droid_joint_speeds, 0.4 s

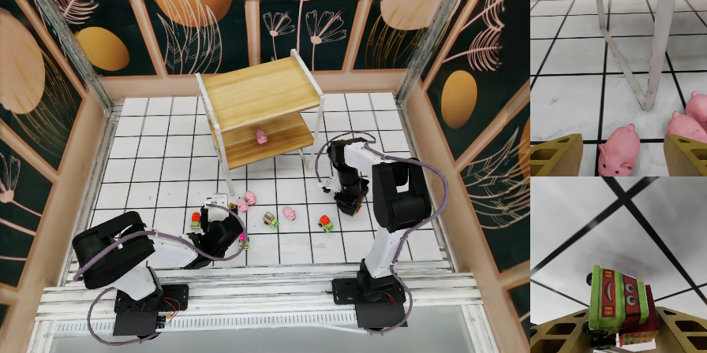R joints 11 105 65 -68 14 -40, 247 -304 41, -25 -30 -92, 78 -62 -1, 35. L joints -61 89 20 27 -52 -34, 255 114 60, 91 -2 -41, -2 -100 -1, 51. Camera -178 -9 967, 51 -2 -86, -3 -100 0

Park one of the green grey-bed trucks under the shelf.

[-0.01, 0.02, -0.01, 0.03, 0.00, 0.00, 0.69, 0.00, 0.00, 0.00, 0.00, 0.00, 0.00, 0.45]
